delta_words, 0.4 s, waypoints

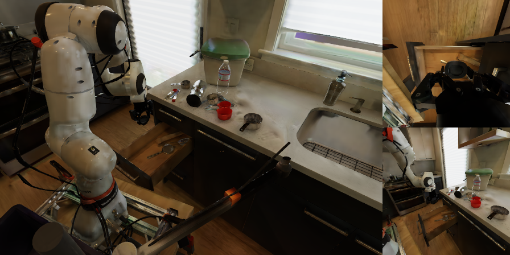R -260 725 916, 1 100 0, 62 -1 79, 64. Camera 651, 0 65 76, 100 0 0

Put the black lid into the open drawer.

R left 4 down 154 near 11 tipaway 0 close 39
